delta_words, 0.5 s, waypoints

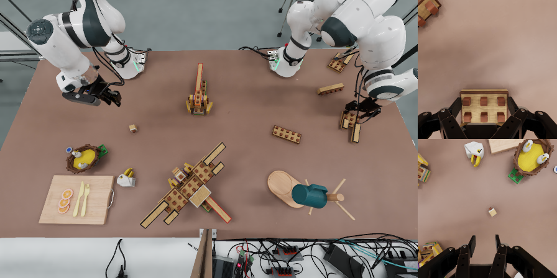R -441 659 416, 0 100 1, -98 0 21, 43. L 843 920 480, 0 100 0, 92 0 -39, 89. Camera 939, -2 94 34, 100 2 0

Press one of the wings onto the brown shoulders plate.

R right 0 tipaway 0 close 1 L down 1 away 1 tipaway 0 close 6
